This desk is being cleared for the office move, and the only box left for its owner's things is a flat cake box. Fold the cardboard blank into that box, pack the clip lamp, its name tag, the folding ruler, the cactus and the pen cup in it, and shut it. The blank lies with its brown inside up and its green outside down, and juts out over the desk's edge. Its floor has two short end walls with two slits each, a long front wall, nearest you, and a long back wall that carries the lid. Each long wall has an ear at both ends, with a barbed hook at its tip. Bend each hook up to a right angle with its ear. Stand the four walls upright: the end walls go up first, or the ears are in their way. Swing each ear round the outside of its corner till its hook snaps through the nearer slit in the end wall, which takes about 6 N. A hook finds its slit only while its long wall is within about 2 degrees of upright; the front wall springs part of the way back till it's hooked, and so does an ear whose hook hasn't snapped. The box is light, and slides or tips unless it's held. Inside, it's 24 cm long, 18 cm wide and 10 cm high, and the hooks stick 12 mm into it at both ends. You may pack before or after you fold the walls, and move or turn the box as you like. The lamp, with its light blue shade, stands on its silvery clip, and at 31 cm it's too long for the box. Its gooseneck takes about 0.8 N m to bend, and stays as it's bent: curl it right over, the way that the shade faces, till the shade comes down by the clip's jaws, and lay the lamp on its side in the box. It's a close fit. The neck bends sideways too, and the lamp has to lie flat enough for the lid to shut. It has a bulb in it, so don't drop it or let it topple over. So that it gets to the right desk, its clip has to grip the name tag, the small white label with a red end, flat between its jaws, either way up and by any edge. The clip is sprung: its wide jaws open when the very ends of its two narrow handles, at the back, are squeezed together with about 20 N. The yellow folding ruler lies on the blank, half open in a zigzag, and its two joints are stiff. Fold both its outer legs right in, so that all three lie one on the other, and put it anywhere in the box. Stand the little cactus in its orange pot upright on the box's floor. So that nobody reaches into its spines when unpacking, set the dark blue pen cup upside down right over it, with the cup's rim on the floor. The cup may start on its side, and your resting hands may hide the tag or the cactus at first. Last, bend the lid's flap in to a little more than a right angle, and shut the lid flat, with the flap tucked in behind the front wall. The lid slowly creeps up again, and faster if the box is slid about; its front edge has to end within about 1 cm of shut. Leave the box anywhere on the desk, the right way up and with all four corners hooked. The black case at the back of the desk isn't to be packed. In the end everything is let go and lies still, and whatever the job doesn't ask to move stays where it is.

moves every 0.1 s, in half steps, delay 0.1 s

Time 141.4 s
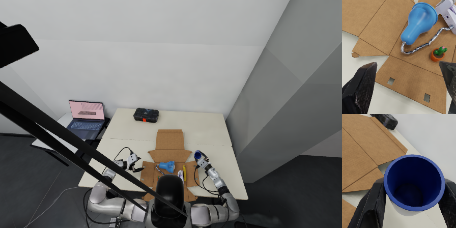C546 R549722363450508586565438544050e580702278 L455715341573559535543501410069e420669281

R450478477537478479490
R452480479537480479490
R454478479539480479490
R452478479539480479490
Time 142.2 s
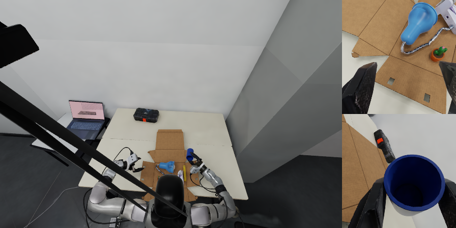C546 R533714358429490570535409523050e577706282 L455715341573559535543501410069e420669281

R454480479539480479490 L516486501489504481500
R454482479539480479490 L522476504484506473500
R454482479537480479490 L522474504484506471500
R454482479537480481490 L524474504484504471500
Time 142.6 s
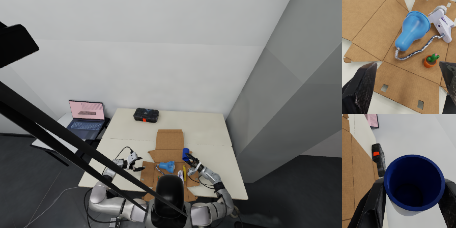C546 R525711355419486558520402505050e576706285 L458713342581552528539489409069e419673283

R454482479537480481490 L522474502484504471500
R452482477539478481490 L524472502484506471500
R452482477539478481490 L524472502484506471500
R452484477537478481490 L524472502482506471500
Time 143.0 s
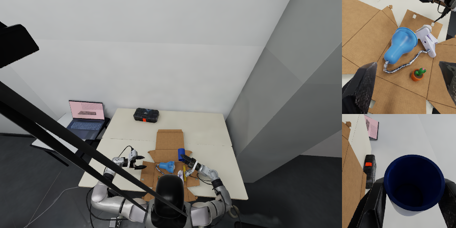C546 R518708353412486546509401487050e575706288 L461710342588542522535475409069e418678286

R454484477537480481490 L524472502482506471500
R454486477537480481490 L524472502482506471500
R452486477537478481490 L524472502484506471500
R452486477537478481490 L524472500484506469500
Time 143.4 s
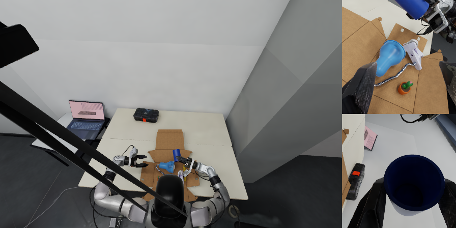C546 R510705349406490532499406466050e573705292 L465706343594529516527461412069e418682289

R452486477537478481490 L526472500484506469500
R452488477535478482490 L524472500482506469500
R452488477537478481490 L526470500482508469500
R469492482523484488490 L518478501489506479500
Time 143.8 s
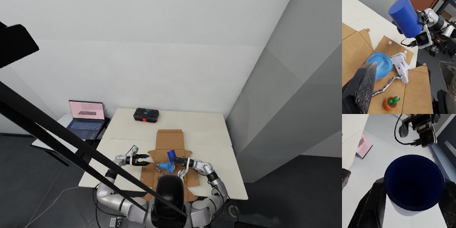C546 R503703346402497518493416446050e571703297 L469702343598514511517448416069e419685292

R473494484521486491490 L516480499491506483500
R473490484519486491490 L516480499491504483500
R469488484523484490490 L518480499491506481500
R479492487514490495490 L514484499495504486505
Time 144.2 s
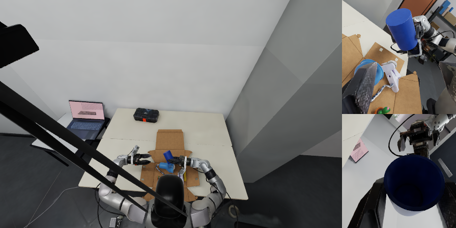C546 R497701344401504510490426433050e570701301 L471699343600503508509440420069e420688294

R481494487512490495490 L512484499495504488500
R483492487512492495490 L512484499495504488500
R479492489514490495490 L514484499495506486500
R479492487514490495490 L514484499495506486500
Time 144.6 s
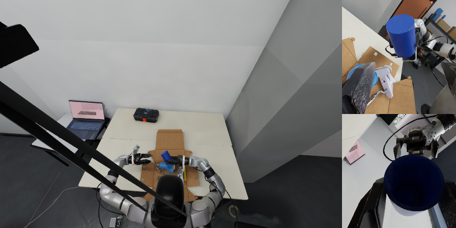C546 R495701343400508506490432428050e569700303 L472698344600498508505437422073e420689295

R479492489514490495490 L514484499495506486500
R483492489510492497490 L512484497495504488500e504520506
R487494491506494500490 L510488497497504492500e502518502
R493494492 L506488498
